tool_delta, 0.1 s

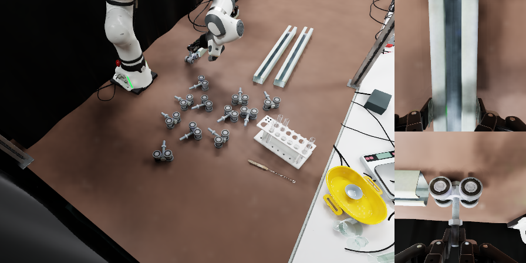R -91 773 1134, -71 55 45, -52 3 -85, 12. L 145 843 1525, 1 100 0, -85 1 53, 57. Camera 870, -5 81 58, 100 7 0

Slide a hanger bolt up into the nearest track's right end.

R503489504500500500488 L500500500500500500474
